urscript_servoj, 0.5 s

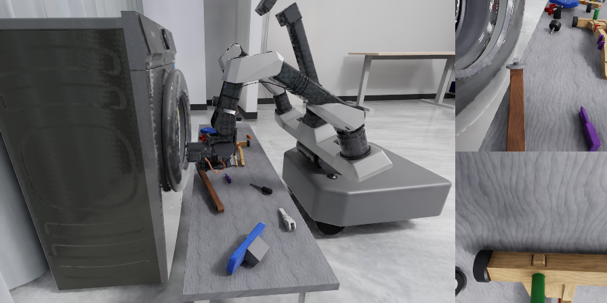R joints -2 117 -33 -24 44 93, 274 -228 381, 9 68 -72, -100 8 -6, 28. L joints 6 127 -76 13 -52 86, 401 254 394, 11 -74 -67, -99 -15 0, 38. Camera 451 1023 770, -12 -92 -37, -99 13 -1
servoj([-0.0297, 2.0460, -0.5696, -0.4172, 0.7670, 1.6280]) # right
rq_move(175) # right
servoj([0.1034, 2.2130, -1.3236, 0.2226, -0.9065, 1.5063]) # left
rq_move(147) # left

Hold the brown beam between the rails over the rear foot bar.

rq_move(172) # right
servoj([0.2156, 2.3023, -1.3619, 0.1937, -0.9713, 1.5522]) # left
